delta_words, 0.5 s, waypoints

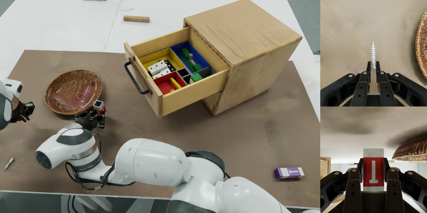R -273 802 524, 25 50 83, -95 -2 30, 32. L -585 791 489, -15 97 20, 80 0 60, 12. Camera 862, 0 82 57, 100 0 0

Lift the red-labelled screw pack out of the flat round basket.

R right 5 up 23 cw 1 tipright 1 close 11 L right 0 close 10
